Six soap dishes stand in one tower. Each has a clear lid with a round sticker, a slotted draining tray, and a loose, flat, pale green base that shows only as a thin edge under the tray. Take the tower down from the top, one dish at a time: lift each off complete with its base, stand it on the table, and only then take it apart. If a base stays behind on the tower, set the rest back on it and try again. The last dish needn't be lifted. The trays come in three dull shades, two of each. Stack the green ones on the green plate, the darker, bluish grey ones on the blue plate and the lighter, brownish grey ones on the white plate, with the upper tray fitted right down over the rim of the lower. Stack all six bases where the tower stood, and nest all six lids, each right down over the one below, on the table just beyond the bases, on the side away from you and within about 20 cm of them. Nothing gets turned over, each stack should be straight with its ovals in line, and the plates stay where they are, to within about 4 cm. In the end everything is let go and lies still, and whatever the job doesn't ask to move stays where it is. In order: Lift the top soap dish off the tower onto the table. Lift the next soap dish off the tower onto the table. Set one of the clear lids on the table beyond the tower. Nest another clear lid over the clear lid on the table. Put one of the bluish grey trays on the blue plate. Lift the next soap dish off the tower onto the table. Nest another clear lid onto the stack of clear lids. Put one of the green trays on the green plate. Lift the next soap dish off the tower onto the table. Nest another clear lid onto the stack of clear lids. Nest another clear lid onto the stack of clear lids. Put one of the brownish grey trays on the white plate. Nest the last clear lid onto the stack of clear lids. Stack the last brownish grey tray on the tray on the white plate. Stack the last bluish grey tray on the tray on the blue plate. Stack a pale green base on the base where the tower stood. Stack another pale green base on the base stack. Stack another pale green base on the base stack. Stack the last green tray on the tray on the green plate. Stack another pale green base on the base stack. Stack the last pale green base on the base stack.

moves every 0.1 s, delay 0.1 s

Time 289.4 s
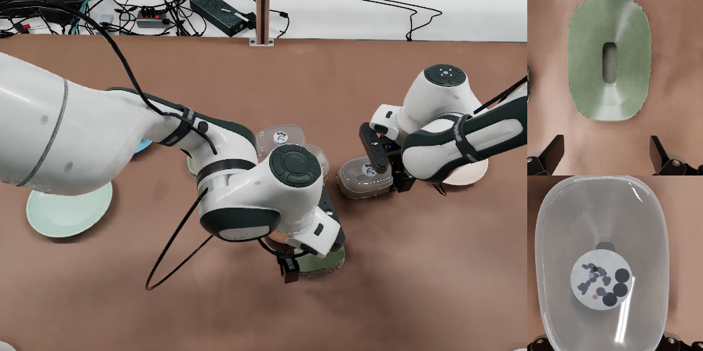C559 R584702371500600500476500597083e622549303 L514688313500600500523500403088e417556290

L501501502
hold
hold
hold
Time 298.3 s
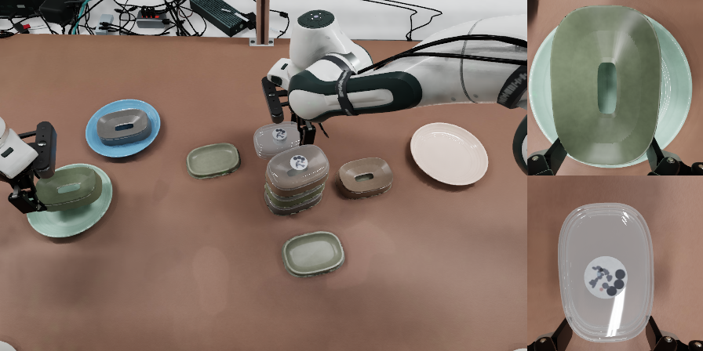C559 R527695399500600499476501597080e599579317 L377687347500600499525499403082e372532272

R501503501 L491516499
R501503501 L492513500
R501503501 L492511501
R501503501 L493511501
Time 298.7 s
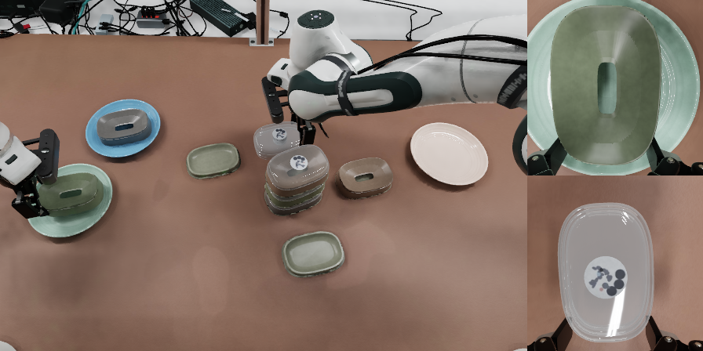C559 R527695399500600500476500597080e599579317 L376692346500600498524498403082e372534277

R501503501 L493511500
R501503501 L493511500
R501503501 L493510499
R501503501 L493507500
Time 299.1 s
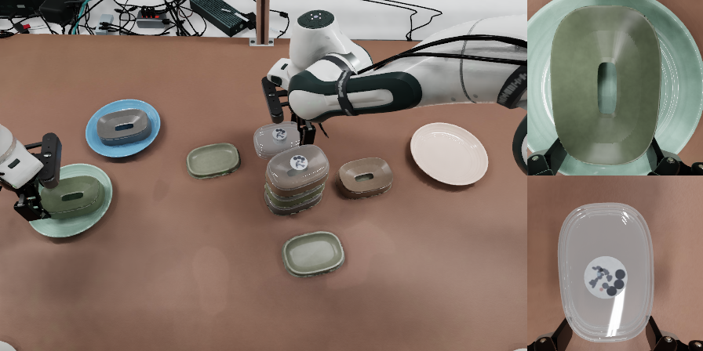C559 R527695399500600500476500597080e599579317 L376695346500600498523498403082e371535280

R501503500 L494504500
R501503500 L494501501
R501503500 L494500501
R501503500 L494500501
